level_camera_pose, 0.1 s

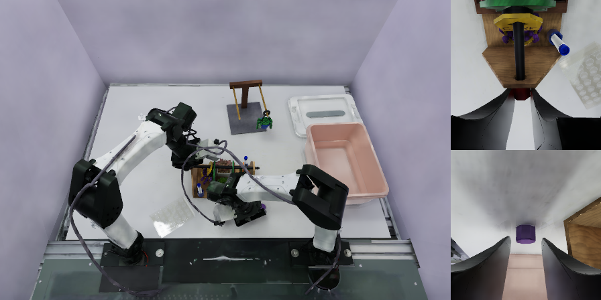R 119 921 325, 28 95 12, -32 -3 95, 40. L -126 823 437, 35 94 -2, -3 -1 -100, 22. Camera 948, 0 86 52, 100 0 0
R530730331528595512468497595040 L468706359535594498497499400022

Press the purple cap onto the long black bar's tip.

R531733331530595511467499594041 L468706359535594498497499400000
